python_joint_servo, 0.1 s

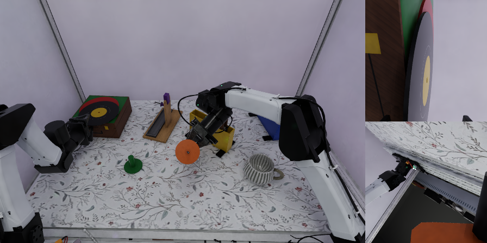R joints 39 137 125 -79 -63 49, 269 6 160, -58 69 -43, -43 -71 -56, 20. L joints 4 112 32 73 8 -90, 462 410 109, 99 -7 -14, 14 -1 99, 59. Camera -166 -6 654, 76 3 -65, 3 -100 -2
right.servo_j([0.675, 2.391, 2.181, -1.378, -1.104, 0.848])
right.gripper.move(0.020)
left.servo_j([0.070, 1.963, 0.566, 1.282, 0.147, -1.562])
left.gripper.move(0.059)

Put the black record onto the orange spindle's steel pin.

right.gripper.move(0.000)
left.servo_j([0.068, 1.962, 0.560, 1.285, 0.147, -1.564])
left.gripper.move(0.058)
